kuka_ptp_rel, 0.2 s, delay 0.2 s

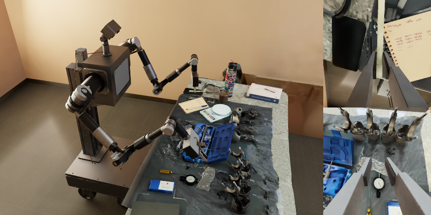R joints 143 -78 -88 -82 16 97 -9, 767 -373 195, 62 9 -78, 14 -99 -1, 22. L joints -118 -97 82 -106 13 127 -3, 561 499 75, 8 2 -100, 28 -96 0, 9. Torso joints 465. Base. Head 0 43. Camera 858 -1540 1304, -23 79 -56, 96 27 0

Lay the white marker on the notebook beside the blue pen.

R: GRIP(22.3)
L: PTP_REL {A1 2.42, A2 -2.68, A3 5.89, A4 -0.46, A5 0.96, A6 -0.63, A7 -11.57}
L: GRIP(0.0)
